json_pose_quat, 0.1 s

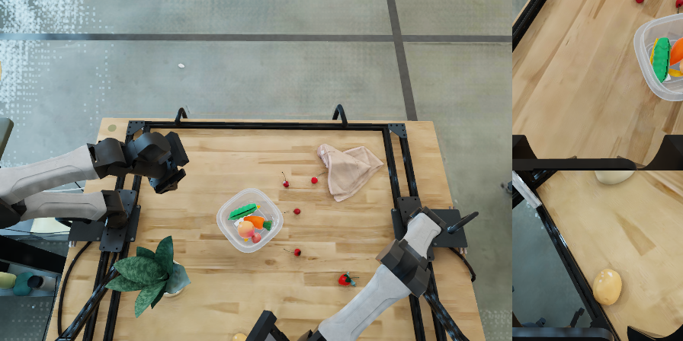R -360 4 76, 11 66 -75, 81 -50 -32, 64. L 90 280 140, 23 -45 -86, -89 -45 0, 45. Camera -279 6 1035, 42 2 -91, 3 -100 -1
{"right": {"position": [-0.360, 0.004, 0.076], "rotation": [0.290, -0.841, -0.408, -0.206], "gripper": 0.064}, "left": {"position": [0.090, 0.280, 0.140], "rotation": [0.135, 0.823, -0.505, 0.223], "gripper": 0.045}}

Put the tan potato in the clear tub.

{"right": {"position": [-0.360, 0.021, 0.093], "rotation": [0.322, -0.840, -0.380, -0.214], "gripper": 0.065}, "left": {"rotation": [0.135, 0.823, -0.505, 0.222]}}
